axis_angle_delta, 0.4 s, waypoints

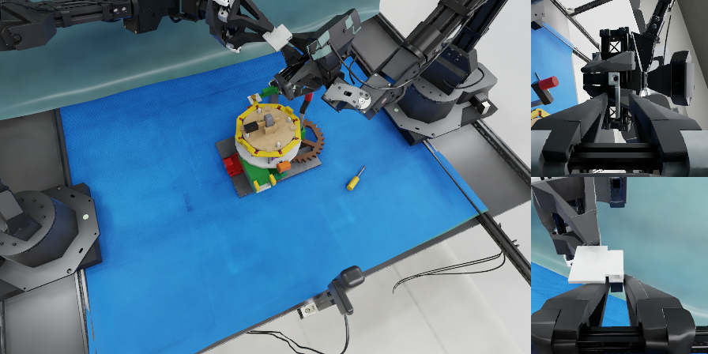R 106 -102 256, 97 24 -5, 24 -94 26, 11. L 121 -68 279, -69 -72 -5, -27 20 94, 20. Camera -331 135 646, 42 -20 -89, -39 -92 2

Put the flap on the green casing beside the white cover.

right position: 0.0 0.0 0.0; rotation: 0.24 0.28 0.93 0.1; gripper: 0.0
left position: -0.1 -0.2 -0.2; rotation: 0.62 0.66 -0.42 0.3; gripper: 0.0
